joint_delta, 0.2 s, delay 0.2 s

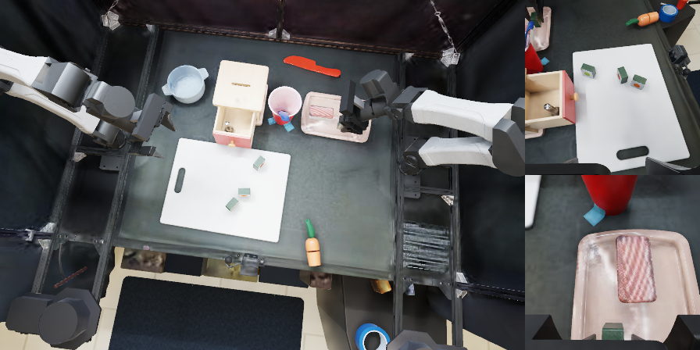R joints -39 67 25 -17 -21 -28, 116 -258 23, 4 60 -80, 100 -9 -2, 39. L joints -16 52 58 -52 -2 -2, -57 238 210, -15 -68 -72, -98 21 0, 74. Camera -294 -23 954, 23 1 -97, 9 -100 1

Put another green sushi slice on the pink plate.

R500486501503498501499 L500500500500500500501
